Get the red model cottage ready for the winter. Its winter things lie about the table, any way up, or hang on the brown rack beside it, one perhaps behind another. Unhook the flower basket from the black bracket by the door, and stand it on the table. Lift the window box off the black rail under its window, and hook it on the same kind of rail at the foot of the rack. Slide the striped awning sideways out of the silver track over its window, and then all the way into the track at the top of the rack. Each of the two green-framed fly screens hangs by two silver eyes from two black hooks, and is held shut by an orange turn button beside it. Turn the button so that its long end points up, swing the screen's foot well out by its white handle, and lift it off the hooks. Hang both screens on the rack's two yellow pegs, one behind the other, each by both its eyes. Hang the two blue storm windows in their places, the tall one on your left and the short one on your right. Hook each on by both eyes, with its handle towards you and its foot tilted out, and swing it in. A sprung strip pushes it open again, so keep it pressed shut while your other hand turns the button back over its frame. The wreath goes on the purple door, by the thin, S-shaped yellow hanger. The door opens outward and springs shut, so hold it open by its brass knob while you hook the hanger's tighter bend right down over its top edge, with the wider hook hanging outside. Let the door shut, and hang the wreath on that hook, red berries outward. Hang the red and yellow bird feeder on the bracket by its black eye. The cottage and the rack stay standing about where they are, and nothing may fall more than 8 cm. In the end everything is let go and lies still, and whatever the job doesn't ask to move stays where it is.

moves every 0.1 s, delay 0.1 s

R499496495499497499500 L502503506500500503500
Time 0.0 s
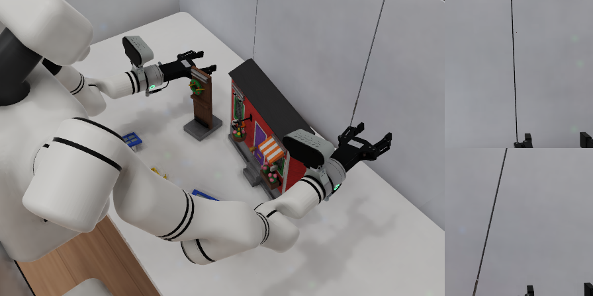C547 R578693444572499570567475430062e494659355 L488716533584511552552503415062e404662466

R499492489498494498500 L504506513501499506500
R499486477495490496500 L507509523501499511500
R498481471493487495500 L508513530501499515500
R501487478496492496500 L506506521501499510500
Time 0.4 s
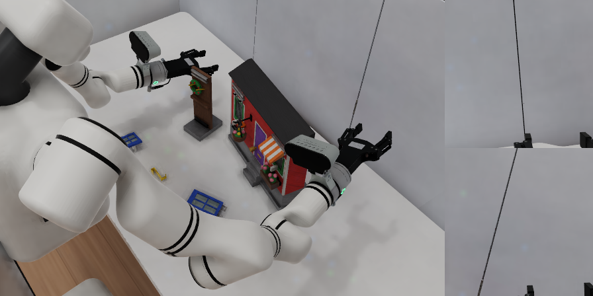C547 R576689440563500578574470440062e498656344 L490720539582520553553510416062e406659470

R497489478493492497500 L505505518501499510500e518478520
R486487477490487499500 L504511524501498516500e519477519
R494488477493491499500 L504504521501498511500
R491492478490492500500 L503502515498498509500
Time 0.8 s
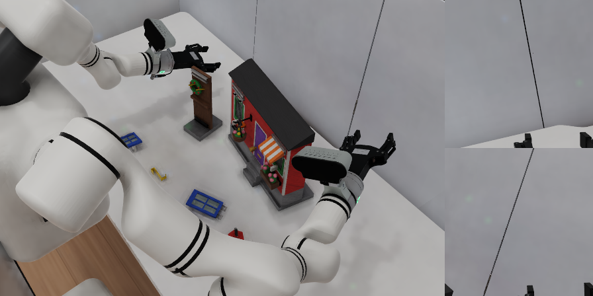C547 R573684431551506586581464454062e505646327 L491724548576534556551521417062e413650477

R479493479486489502500 L498510514495496513500
R477492474483490503500 L499502516492495513500
R475495476482492505500 L498501511488494512500
R471498480483494507500 L492500506488495513500
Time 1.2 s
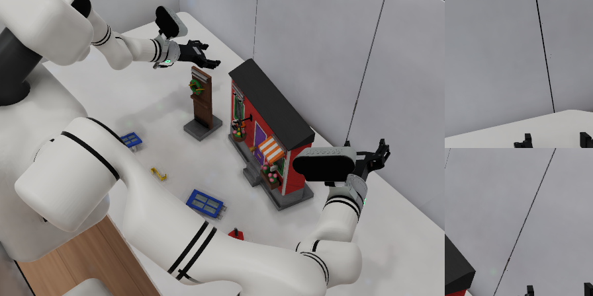C547 R564682423539525589588461473062e510630315 L490727553565552556553522418062e420639483

R470501482483495507500 L489499501489497514500
R467504486482496508500 L485497495489499515500
R467505488482497508500 L483495490488501515500
R466506491483499509500 L480492483488504514500
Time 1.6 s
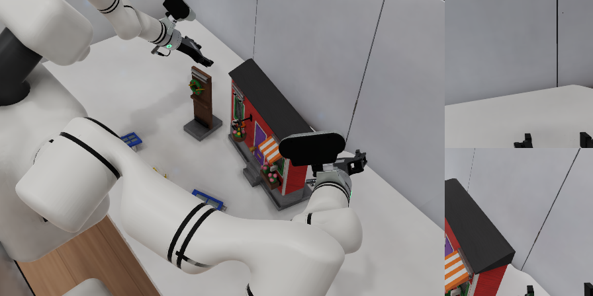C547 R551683417528551581594468487062e512610310 L484728552550573546552518416062e423623489

R467508492484500509500 L477489481489505513500
R478504496490499505500 L483494488493502508500
R479505498491500505500 L485494485492502506500
R473511496487503508500 L480494475490506510500
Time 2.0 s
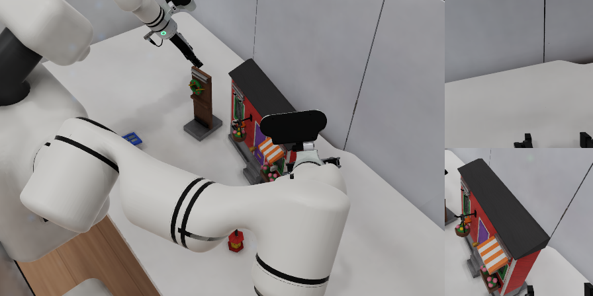C547 R539687413521570568597478492062e514599314 L476725544539586531542514410062e412613497

R475507500490501506500 L483493481492503507500
R476507502492501506500 L486495479493504506500
R471512501491504508500 L484496470492507508500
R470511503491503507500 L486495472492506507500
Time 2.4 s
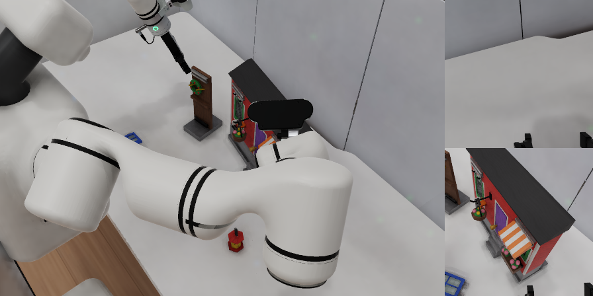C547 R530691412517580558599486491062e516598318 L470723536532593520535508407062e408609499

R469512506493503507500 L486493475497507507500
R468515507494506507500 L485491475501507507500
R465517508494506507500 L484489475503509508500
R465518511497508506500 L486487477506511506500
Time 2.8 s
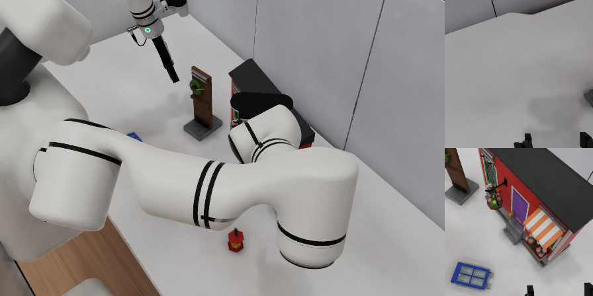C547 R517697414513588546598496481062e519606327 L462720523522597514524508403062e409600498

R467518514501510504500 L488487476508512504500
R469517512503508503500 L490489479508512502500
R476516511507508501500 L493490486508510500500
R487510506505505500500 L496492485506510498500
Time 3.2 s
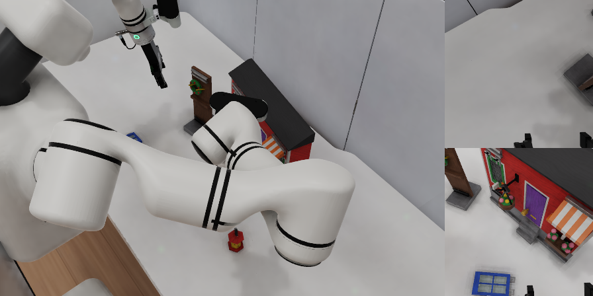C547 R509703419517586548595499468062e520618333 L458716516520596521515518403062e414590495

R485511505506506500500 L495493474507515498500e474502512
R494506506506505498500 L496494483505510498500
R489507500502502501500 L498496495503505498500
R498504505507505497500 L497495489505503493500
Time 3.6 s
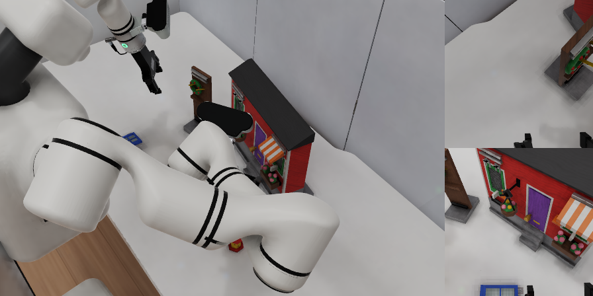C547 R505706421522582553592500461062e515632332 L457713508526593524502524403062e409589496

R499506508513508494500 L495494475508505488500
R494510506514508495500 L495494475505502485500
R497509506514508495500 L498496480500496483500
R500507505514507494500 L498498484497494484500
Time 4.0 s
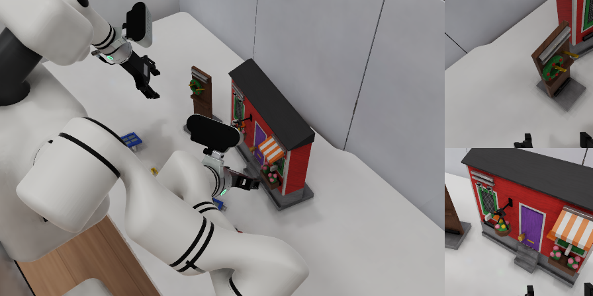C547 R507706425536568564588499452062e505646326 L456710500544585530506530405062e396599501

R502506504514507493500 L499499484495494484500
R501507502510505495500 L500498487495493484500
R499507501507504497500 L500499488494492484500
R500503501504502498500e478510493 L501500489493492484500
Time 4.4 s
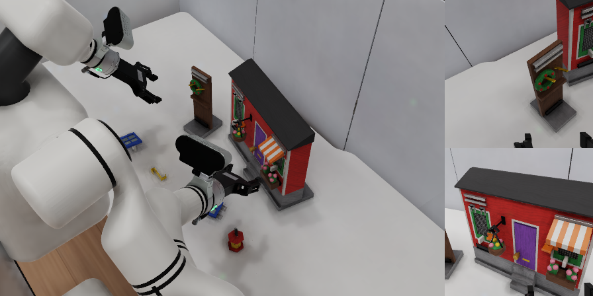C547 R509707427547552571583500445062e490656319 L457709494560574529521521404062e382613502

R498504500e486505495 L501501492493492485500
L500501495496495492500
L501501495498498493500
L505499496499498490500
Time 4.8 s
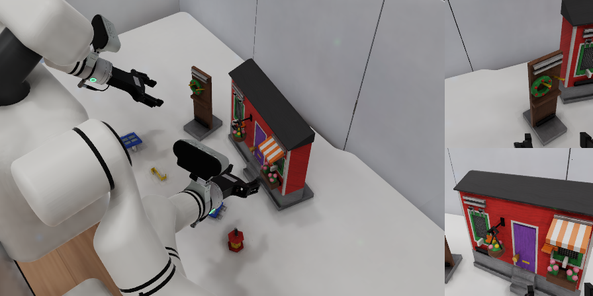C547 R508708427548550572583500444062e485658317 L458709491570565530532508406062e371623498

L502502494498498490500
L501501495498499494500
L501501496499499495500
Re493502498 L504499496499499492500
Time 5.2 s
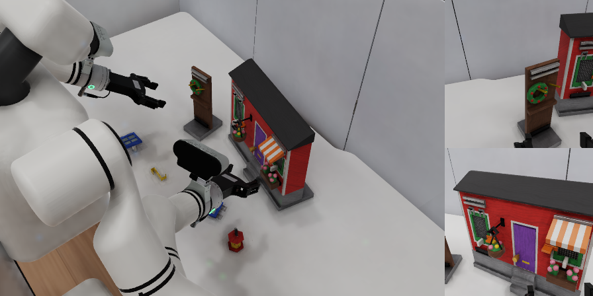C547 R508708427548550572583500444062e485658317 L460709489577557530535502406062e365629494

Re493502498 L501501497500500495500
hold
hold
hold
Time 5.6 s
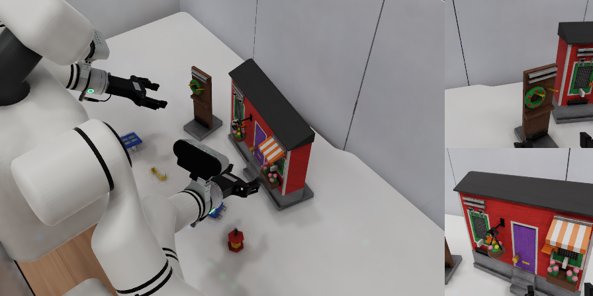C547 R508708427549550572583500444062e484658317 L460709489580553530535500406062e363632492

R499502505501499499482
R498503511502498498482
R496506522504496496488
R494507531506494494500
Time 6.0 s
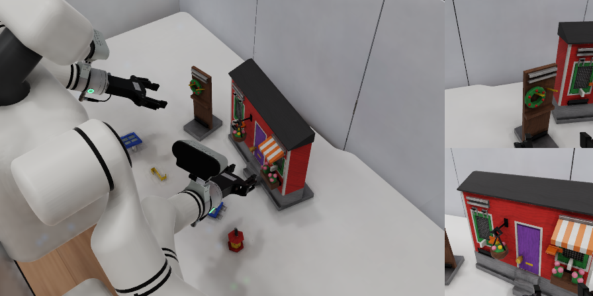C547 R508709430548547574584500446046e483660319 L460709489580553530535500406062e363632492

R492510534506493494500
R492510535505492495500
R493509530504493495500
R496505527503494498500e497506518
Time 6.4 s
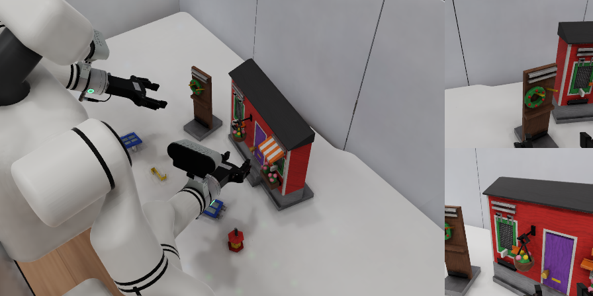C547 R505713443544537582589497454045e481664326 L460709489580553530535500406062e363632492

R498504523502494500500e503503516
R500501520502495501500
R500502516501496500500
R500500514501497500500
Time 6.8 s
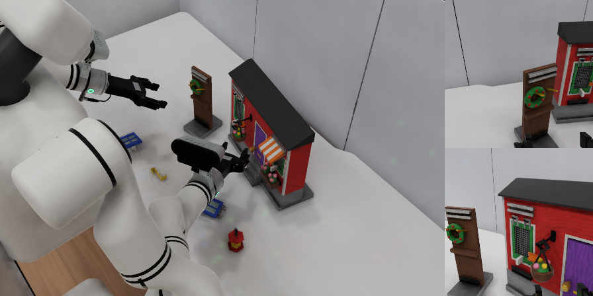C547 R505714452537534586592499461045e482665332 L460709489580553530535500406062e363632492

R500500508
R500499506501498501500
R501500507
R502500507501498500500
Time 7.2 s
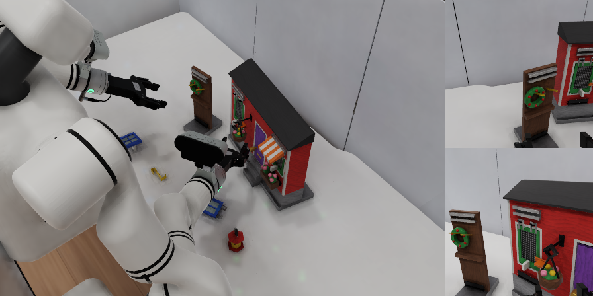C547 R504714455534533588593500463045e484665335 L460709489580553530535500406062e363632492

R501500507e510496508
R501500508500498500500e511496508
R501500505
R502501501
